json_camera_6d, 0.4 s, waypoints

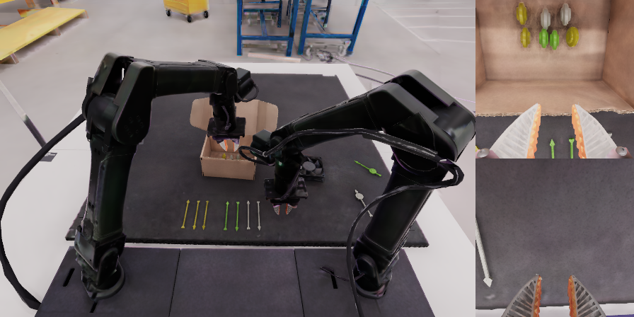R 122 138 694, 5 76 65, 100 -3 -4, 20. L -23 -35 767, 9 62 78, 99 1 -13, 21. Camera 629, 0 -72 -69
{"right": {"position": [0.122, 0.138, 0.694], "rotation": [0.007, -0.652, 0.758, 0.999, -0.032, -0.037], "gripper": 0.020}, "left": {"position": [-0.023, -0.035, 0.767], "rotation": [0.090, -0.784, 0.614, 0.992, 0.013, -0.128], "gripper": 0.021}}

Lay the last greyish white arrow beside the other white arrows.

{"right": {"position": [0.282, 0.105, 0.708], "rotation": [-0.117, -0.682, 0.722, 0.993, -0.079, 0.086], "gripper": 0.020}, "left": {"position": [-0.029, 0.012, 0.682], "rotation": [-0.044, -0.786, 0.617, 0.841, -0.362, -0.401], "gripper": 0.022}}
